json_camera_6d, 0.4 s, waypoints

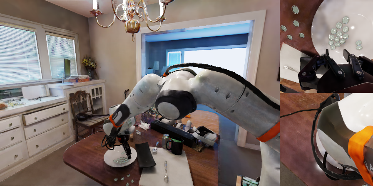R -75 406 882, 22 95 21, -37 -12 92, 50. Camera 621, 0 -98 -20
{"arm": {"position": [-0.075, 0.406, 0.882], "rotation": [-0.904, 0.279, -0.323, -0.365, -0.116, 0.924], "gripper": 0.050}}

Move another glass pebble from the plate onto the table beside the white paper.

{"arm": {"position": [-0.071, 0.426, 0.883], "rotation": [-0.905, 0.276, -0.322, -0.365, -0.120, 0.923], "gripper": 0.050}}
